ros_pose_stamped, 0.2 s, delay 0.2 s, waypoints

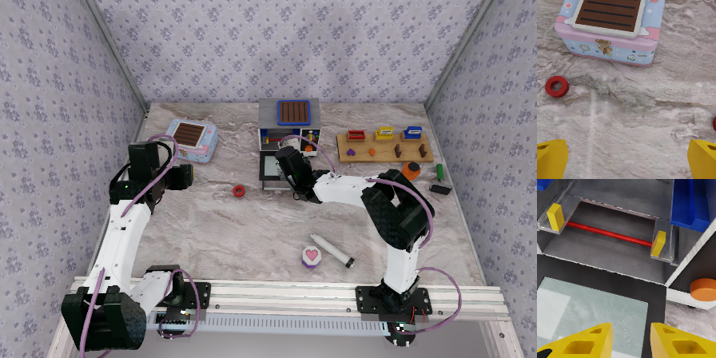R 413 -23 98, 84 10 -53, 21 -97 15, 22. L 297 313 194, 71 0 -71, -1 -100 -1, 69. Camera -167 13 906, 53 4 -85, 3 -100 -2
right_pose: {position: {x: 0.4127, y: -0.0232, z: 0.0977}, orientation: {x: 0.864, y: 0.131, z: 0.486, w: 0.014}}
right_gripper: {position: 0.0222}
left_pose: {position: {x: 0.2975, y: 0.3131, z: 0.1937}, orientation: {x: -0.923, y: 0.006, z: -0.384, w: 0.001}}
left_gripper: {position: 0.0695}

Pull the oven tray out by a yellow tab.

right_pose: {position: {x: 0.4408, y: -0.0264, z: 0.1037}, orientation: {x: 0.855, y: 0.041, z: 0.516, w: -0.007}}
right_gripper: {position: 0.0218}
left_pose: {position: {x: 0.2977, y: 0.3136, z: 0.1937}, orientation: {x: -0.924, y: 0.005, z: -0.383, w: 0.001}}
left_gripper: {position: 0.0701}
